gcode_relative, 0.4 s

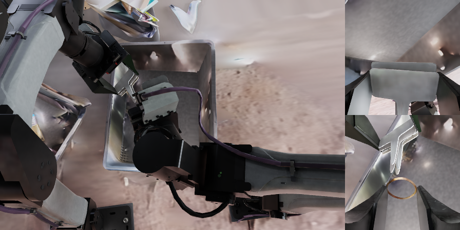R 211 56 229, 91 32 -26, 31 -95 -6, 31. L 315 102 184, 9 -38 -92, 50 -78 37, 63. Camera -5 24 720, 37 -5 -93, -13 -99 0

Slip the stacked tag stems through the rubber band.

T1 G91 G1 X3.4 Y8.3 Z3.4 A0.0 B0.0 C0.0 S23.9
T2 G91 G1 X-1.1 Y0.1 Z0.3 A0.0 B0.3 C-0.1 S22.3
